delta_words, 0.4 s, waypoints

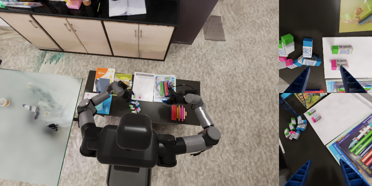R 237 1098 288, -59 78 21, 59 24 77, 54. L -47 1202 326, 40 91 -4, 10 0 100, 54. Camera 1266, 1 95 30, 100 -1 0

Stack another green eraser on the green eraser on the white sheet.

R right 0 tipaway 0 open 1 L right 2 up 16 near 133 tipaway 2 cw 1 tipleft 14 close 25
